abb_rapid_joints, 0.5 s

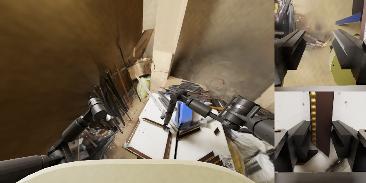R joints -26 79 24 -48 59 86 -31, 564 -253 115, 0 0 -100, 90 -44 0, 28. L joints -117 -98 138 -102 -12 116 -29, 498 191 186, 16 -7 -99, -43 -90 -1, 37. Torso joints 185. Base. Camera 113 -1 840, 80 -1 -60, -1 -100 1
T_ROB_R: MoveAbsJ [-25.5,78.6,24.0,-48.3,59.4,86.0,-31.2], vmax, fine, tool0;
T_ROB_R: g_MoveTo 27.6;
T_ROB_L: MoveAbsJ [-116.9,-97.9,138.0,-102.0,-11.9,116.4,-28.8], vmax, fine, tool0;
T_ROB_L: g_MoveTo 37.5;
Set_torso [185.4];
Set_base [0.0,0.0,0.0];

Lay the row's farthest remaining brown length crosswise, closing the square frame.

T_ROB_R: MoveAbsJ [-26.1,79.3,23.9,-46.2,59.1,85.1,-32.3], vmax, fine, tool0;
T_ROB_R: g_MoveTo 38.2;
T_ROB_L: g_MoveTo 38.5;
